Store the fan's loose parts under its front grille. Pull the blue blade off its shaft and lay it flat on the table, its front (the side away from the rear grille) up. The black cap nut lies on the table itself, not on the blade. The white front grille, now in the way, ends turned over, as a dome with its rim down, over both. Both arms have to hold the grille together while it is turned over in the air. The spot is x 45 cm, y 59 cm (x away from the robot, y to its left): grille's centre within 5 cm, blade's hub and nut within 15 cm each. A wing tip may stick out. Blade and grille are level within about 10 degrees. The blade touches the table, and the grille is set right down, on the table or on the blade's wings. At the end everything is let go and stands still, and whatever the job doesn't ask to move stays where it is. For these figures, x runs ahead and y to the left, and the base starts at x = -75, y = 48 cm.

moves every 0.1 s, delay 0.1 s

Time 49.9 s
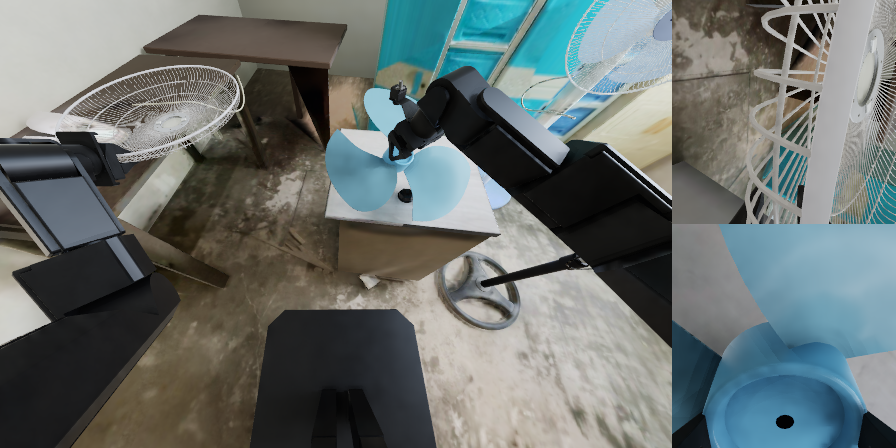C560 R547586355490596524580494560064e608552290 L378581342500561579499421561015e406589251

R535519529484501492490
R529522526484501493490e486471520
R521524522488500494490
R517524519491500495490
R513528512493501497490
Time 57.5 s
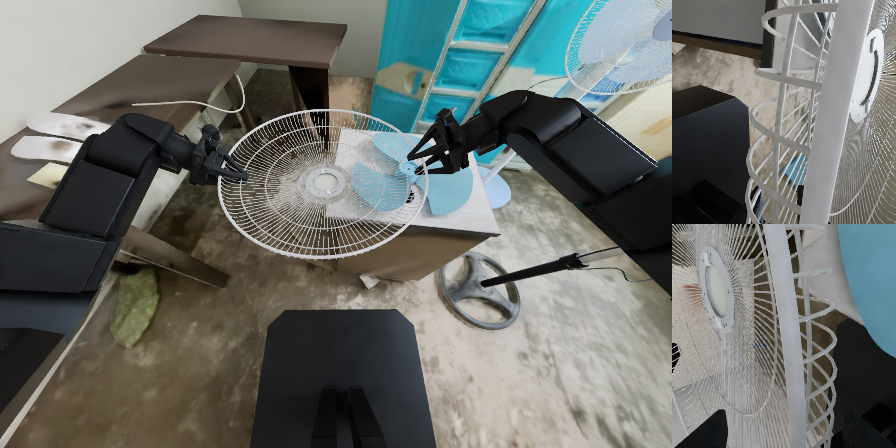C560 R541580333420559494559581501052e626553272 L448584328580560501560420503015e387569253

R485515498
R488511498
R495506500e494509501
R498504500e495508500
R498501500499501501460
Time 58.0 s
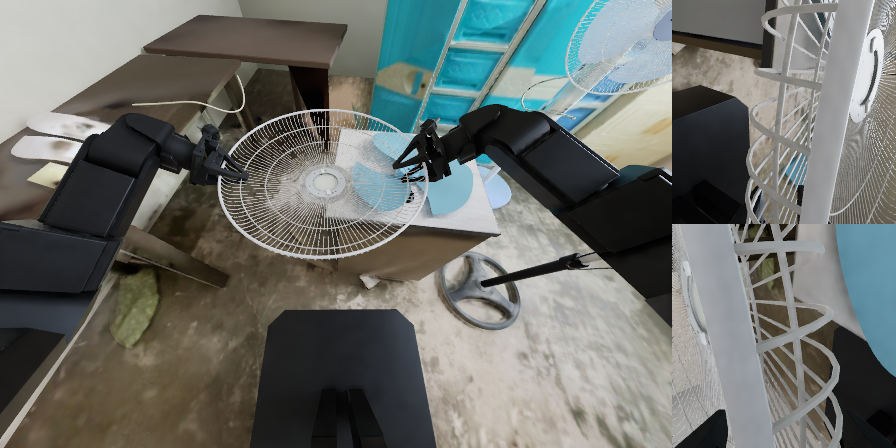C560 R537585332420559493560580500044e623557274 L448584328580560501560420503015e387569253

R501499502500501500460
R502498502500500500463
R501498501500500500484
R501498501500500500486
R501498501500500500486
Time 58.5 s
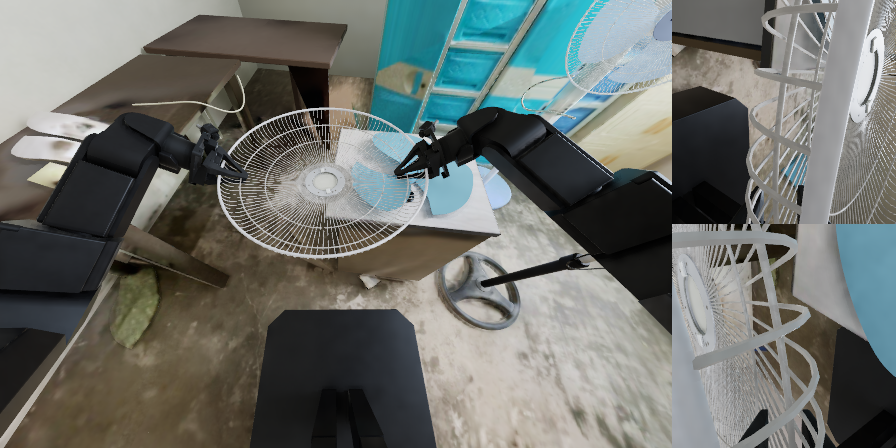C560 R537585332420560493560580499015e622558273 L448584328580560501560420502015e386568253

R501498501500500500486
R501498501
R501498500
R501498500
R500498500
hold
R500498500
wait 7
R500495501503500500490 L500495501503501500490
R500491502506500500490 L500491501505500500490
R499480501511499501490 L501480501511500500490e488483495
R498471500517499501490 L500471501517501500490e483477492
R496462500523499501490 L498460501523501502490
R498456501527499501490 L500453503527501501490
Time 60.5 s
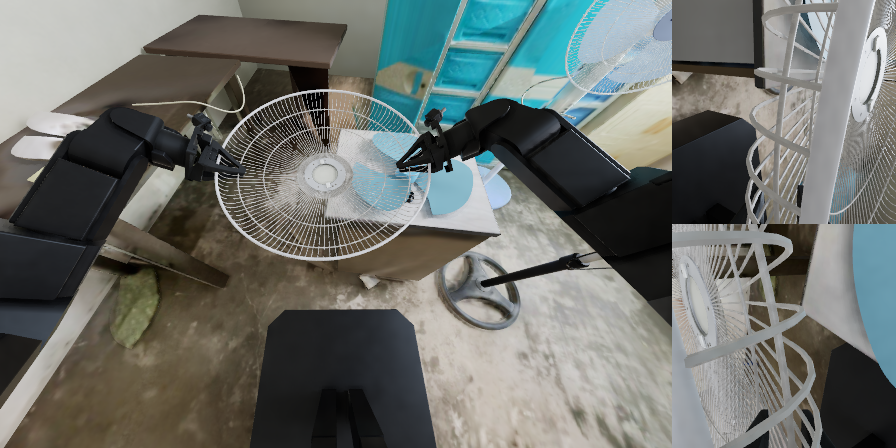C560 R537574335419558509559578520014e625556271 L448574329579559517562423481015e382563250

R499453500528499501490 L502451501529501501490
R499456498528499501490e507499489 L501454499528501501490e488485487
R498459498528498501490e505502489 L501455499529501501490e489486487
R497462498527498502490 L499458498527501502490
R499465498527499501490 L501463499527501501490
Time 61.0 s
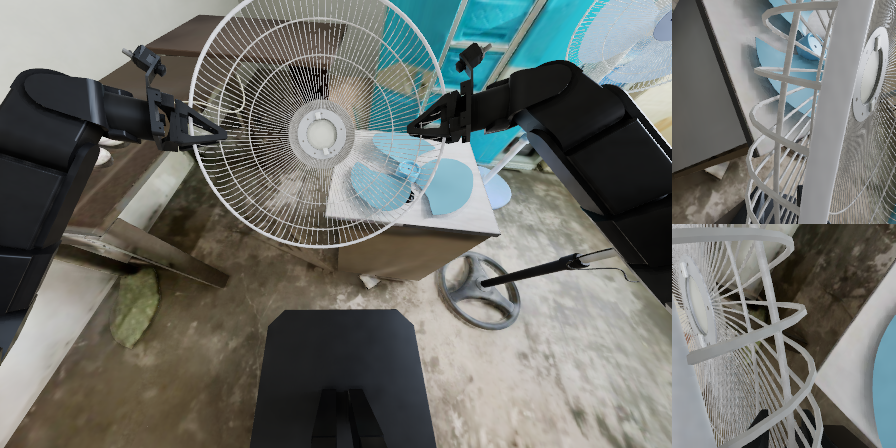C560 R536555337418546533557563553014e628555267 L448554332577547543564442450015e378560245

R500468497527499501490 L502467498528501501490
R499474497527499501490 L501471498527501501490
R500477498526499501490 L502474498527501501490
R501482498526500500490 L502480499526501501490
R502485498526500500490 L503484499526501500490
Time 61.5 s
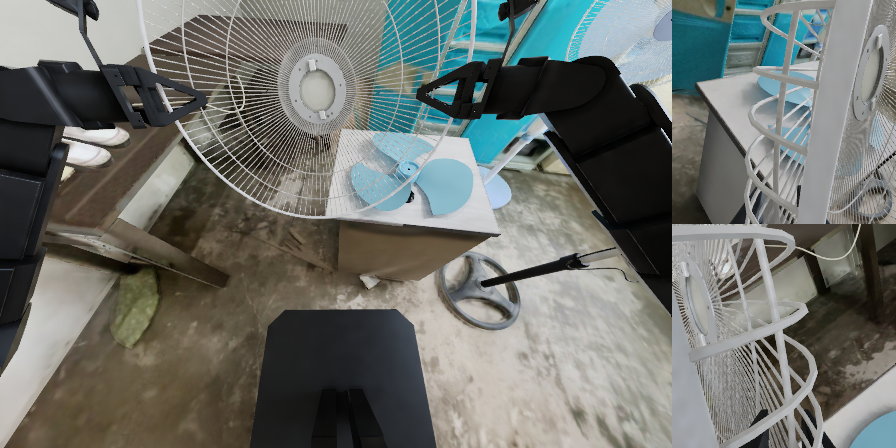C560 R536540339417520551555529578014e629557264 L447540333575524562566477428015e379563241

R502489498525500500490 L503488499526502499490
R502492500525500500490 L503491500526502499490
R502494502524500501490e494516494 L502493501525501500490
R501495502524500501490e491518496 L501493501525501500490
R500495503524500501490 L499493502525501500490e526529506
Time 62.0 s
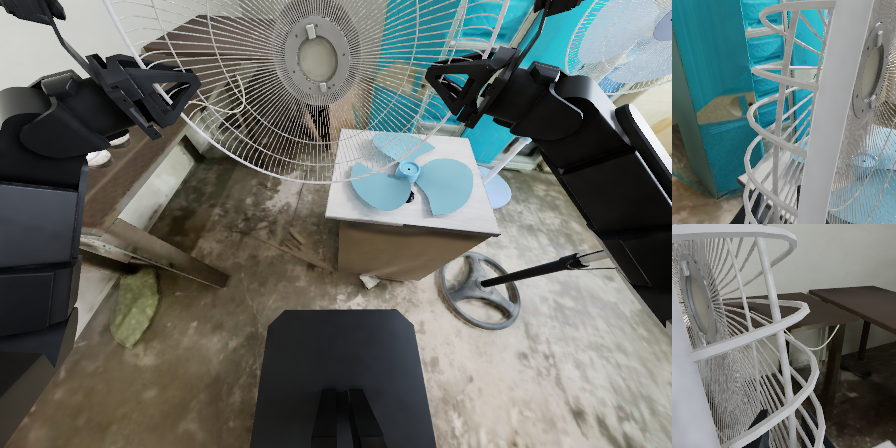C560 R537533339417491555555488582014e628561260 L448533333576493565565517426015e387574241

R501496503524500501490 L499494503525501500490e530530509
R502495503524500501490 L500494503525500500490
R502494504524500502490 L498493504525500500490
R501492504525500502490 L498489505526500499490
R501491503525500502490 L498489505525500499490
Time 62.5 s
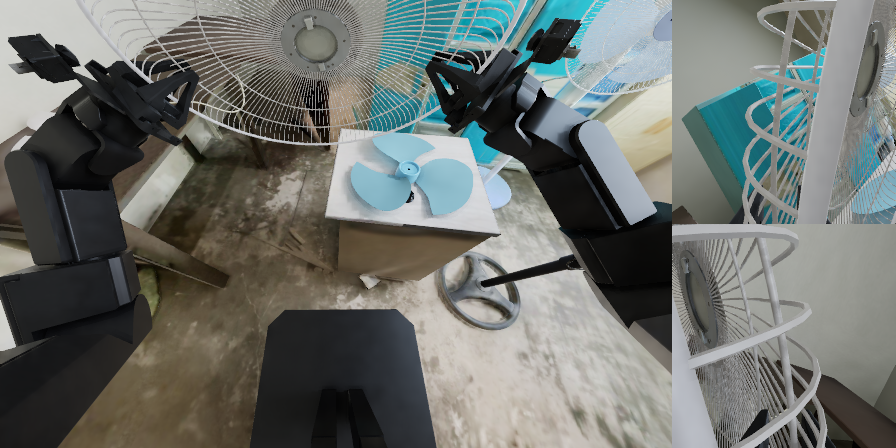C560 R537531340417465543555451568014e623568262 L448531333577466554563553443015e401587246

R501491503525500502490 L498488505526500499490
R500491502525500502490 L498488504526501499490
R500489503525500502490 L498487504526501499490
R500489503526500502490 L499488504526501500490
R501491504525500502490e482507515 L501489505525501500490
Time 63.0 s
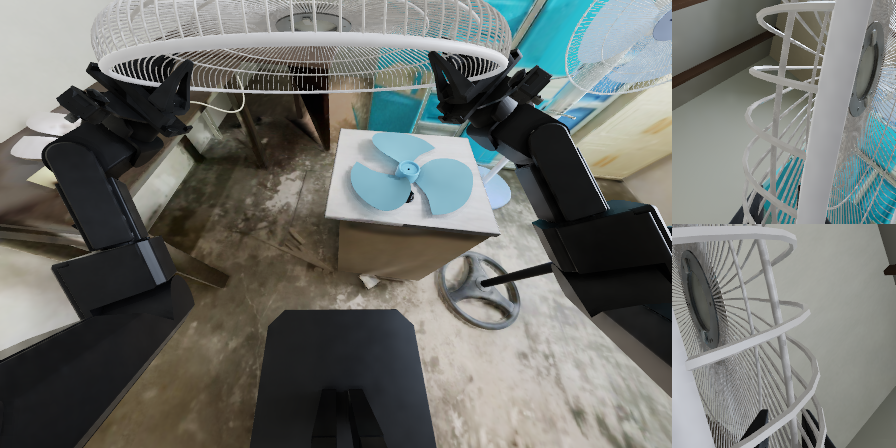C560 R536526339418447520557426536015e617573266 L448527333579446530561576476015e410591254

R501493505523500503490e481506515 L500491505524501500490
R500494505519500502490 L500492505520501500490
R501493505516500502490 L501492506516501500490
R501495504511501501490 L500495505511501499490
R501497504507501501490 L500496505507501499490
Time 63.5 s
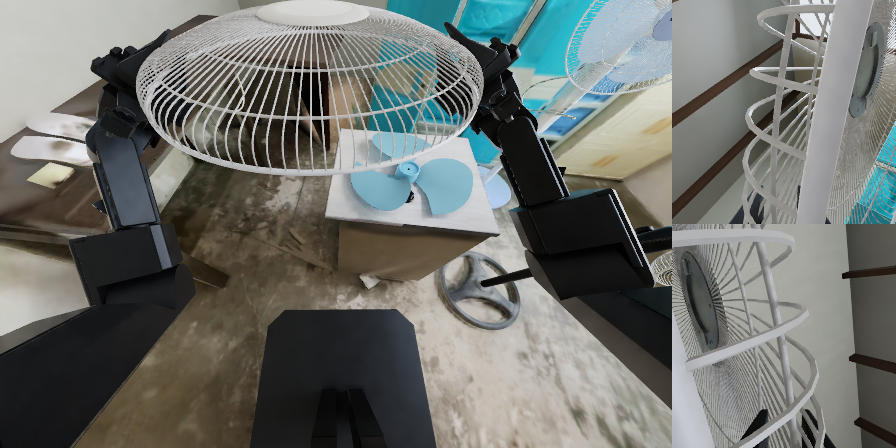C560 R536523340419441499559420508015e610574273 L448524334580441509559580505015e411589260

R501498503503500500490 L501498504503501499490
R501498503 L501498504
R501498501 L500497502
R501498501 L500497502
R501498501 L500498502
R501498501 L500497501
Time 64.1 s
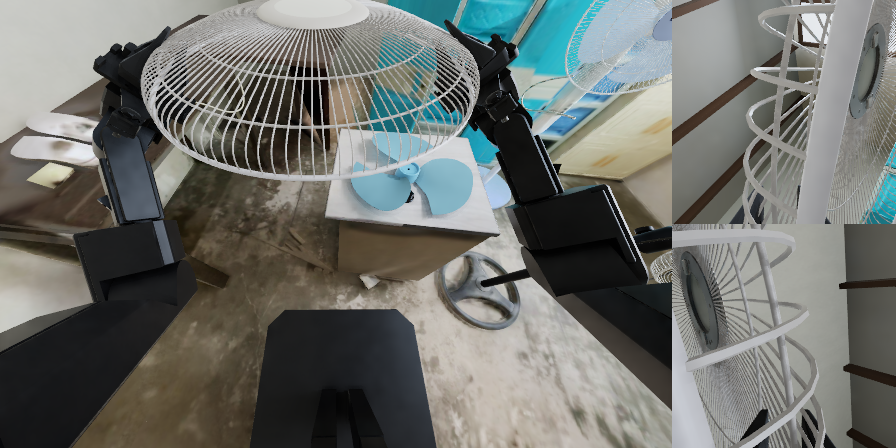C560 R536523340419441498559420507014e609574274 L448524335580440508560580506015e411588261

L500497501
L500498500
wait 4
L500499500500500500504
hold
hold
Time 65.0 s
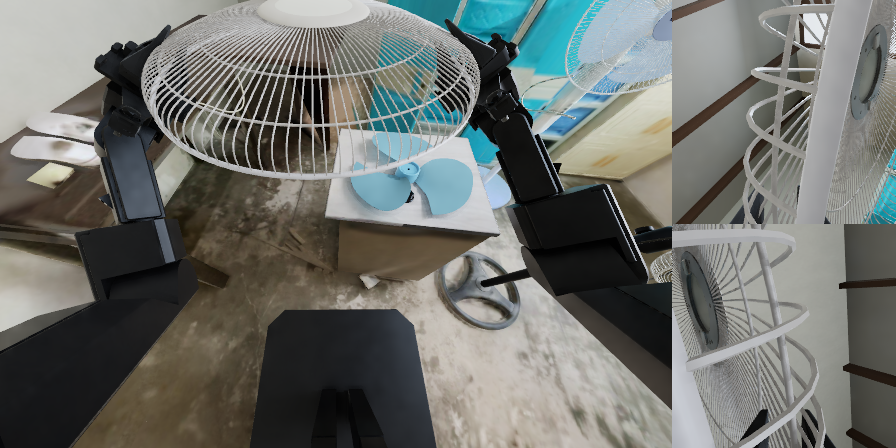C560 R537523340419441498559420507014e609574274 L448523335579440508560580506015e412588261

hold
hold
L499499500500499500516
L499499500500499500516
L491506501498498500528
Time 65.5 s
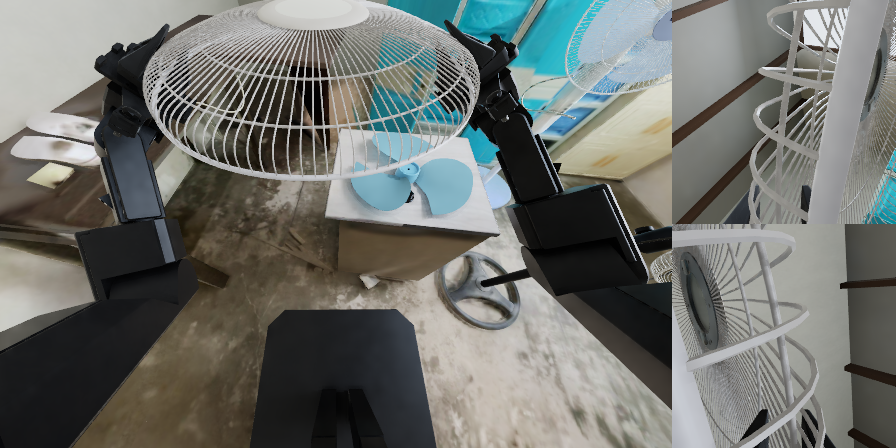C560 R536524341419442498558419509014e609574274 L448523335579440507560580506033e411588260

R501496500 L484513500496496500518
R501496500 L470524499494492500518
R501496499 L458534498491490501509e475500462
R501497499 L450537498489489501510e471497458
R501497499 L449534498489488501506
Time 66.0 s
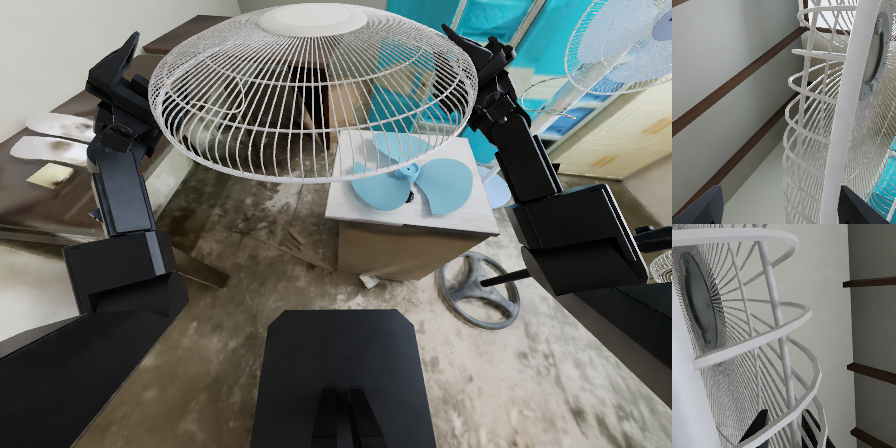C560 R536524341419442498558419508014e609575272 L433533333577440521560580507057e406589251

R504502497501505501490 L450524496489488499500
R507507496501509501490 L452520495489488500500
R512517491500515500490 L462513495492490501500
R515523488501519499490 L472508496494493501500
R520526485502522499490 L486506497496497500500e488492486
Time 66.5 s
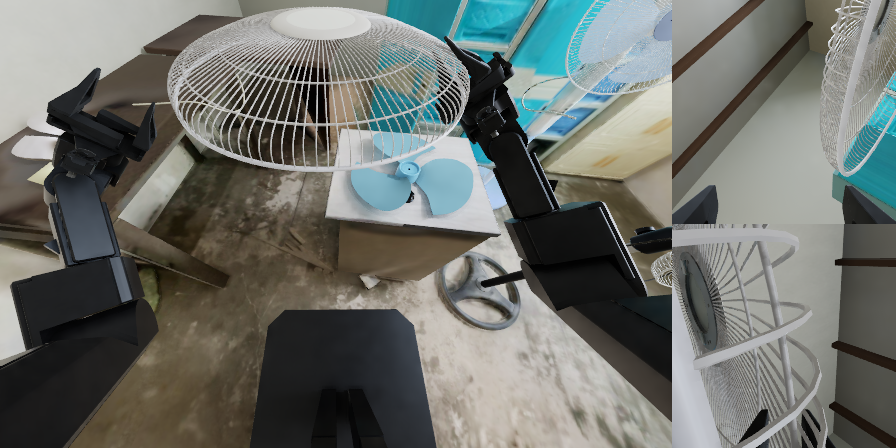C560 R542533340422441520559419492014e611581261 L417538332571441538561579508058e400588241

R520526484501524499490 L492506498497498500500e490493489
R520525483502524500490 L496508499496499503500
R519524481503523499490 L498508500497500502500
R518523483502523500490 L497507500497499501500
R519522483502523500490 L496507500497499501500
